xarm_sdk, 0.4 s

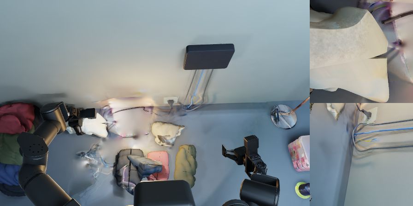R 350 -333 223, 77 21 -60, 26 -96 1, 107. L 496 394 36, 6 -18 -98, -100 -5 -5, 98. Camera 42 19 1328, 41 0 -91, 0 -100 0
right.set_servo_cartesian([350.5, -333.5, 222.7, 179.5, -52.9, 15.7])
right.set_gripper_position(850)
left.set_servo_cartesian([496.1, 394.5, 36.2, -177.0, -10.5, -87.6])
left.set_gripper_position(779)

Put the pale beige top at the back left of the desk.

left.set_servo_cartesian([497.6, 396.8, 20.1, -177.0, -10.5, -87.5])
left.set_gripper_position(480)
